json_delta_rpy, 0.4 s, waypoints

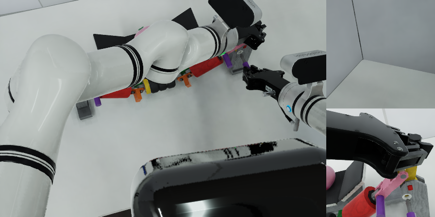R 368 -216 114, 77 21 -60, 7 -96 -26, 11. L 432 -234 192, 39 -72 -58, -90 -41 -10, 15. Camera 16 71 922, 36 -9 -93, -24 -97 0

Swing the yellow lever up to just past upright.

{"right": {"position": {"x": 4.2, "y": 0.8, "z": -0.2}, "rotation": {"roll": 0.2, "pitch": 0.0, "yaw": -0.1}, "grip": 0.00}, "left": {"position": {"x": 0.3, "y": -0.8, "z": 0.6}, "rotation": {"roll": 0.0, "pitch": -0.1, "yaw": 0.0}, "grip": 0.14}}
